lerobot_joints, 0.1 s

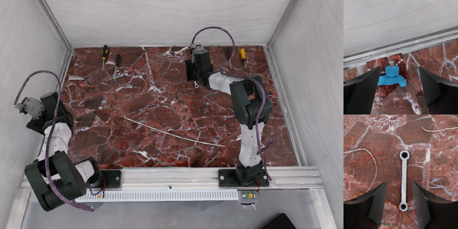R joints 21 117 75 6 6 4, 509 -121 58, 79 19 -59, 24 -97 1, 47. L joints 25 62 29 -8 -39 -31, 213 511 105, 26 82 -50, 96 -28 4, 72. Camera -173 -10 904, 47 0 -88, -1 -100 0
{"right_j1.pos": 21.0, "right_j2.pos": 117.2, "right_j3.pos": 75.2, "right_j4.pos": 5.8, "right_j5.pos": 6.0, "right_j6.pos": 4.3, "right_grip.pos": 53, "left_j1.pos": 24.9, "left_j2.pos": 62.0, "left_j3.pos": 29.5, "left_j4.pos": -7.5, "left_j5.pos": -39.2, "left_j6.pos": -30.6, "left_grip.pos": 81}

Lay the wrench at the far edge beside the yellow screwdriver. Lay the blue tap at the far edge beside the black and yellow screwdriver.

{"right_j1.pos": 21.1, "right_j2.pos": 116.3, "right_j3.pos": 73.5, "right_j4.pos": 7.1, "right_j5.pos": 7.3, "right_j6.pos": 5.1, "right_grip.pos": 53, "left_j1.pos": 29.2, "left_j2.pos": 64.1, "left_j3.pos": 25.1, "left_j4.pos": -2.2, "left_j5.pos": -39.4, "left_j6.pos": -29.0, "left_grip.pos": 81}
